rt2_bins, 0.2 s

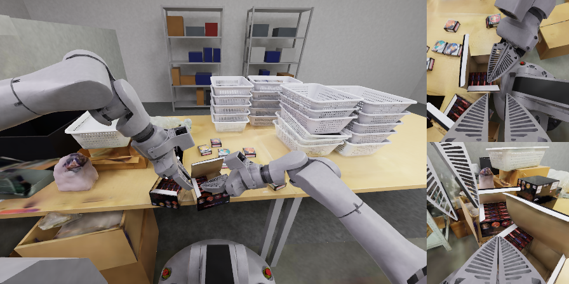R 237 53 102, 31 79 -53, 93 -37 -1, 0. L 191 104 169, 25 -34 -90, -94 -31 -15, 33. Base. Camera -239 24 581, 86 -1 -51, 0 -100 1

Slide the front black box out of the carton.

0 130 131 125 128 128 128 255 128 128 128 128 128 128 183 128 128 128
